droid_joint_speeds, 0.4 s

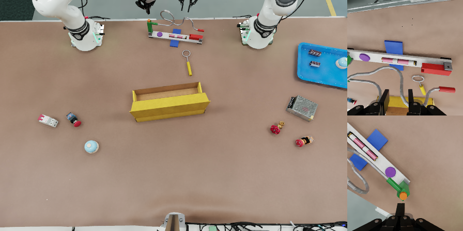R joints 59 -20 40 -150 17 130 51, -65 -129 179, 0 -4 -100, 58 -82 4, 1. L joints -101 7 -24 -137 52 116 27, -106 81 152, 65 -21 -73, 15 98 -14, 34. Camera 875 20 1044, -35 -1 -94, 0 100 -1

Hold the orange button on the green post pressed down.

[-0.04, 0.10, 0.04, -0.05, -0.04, 0.14, 0.02, 1.00, 0.04, 0.09, 0.05, -0.02, 0.13, 0.08, -0.07, 0.62]
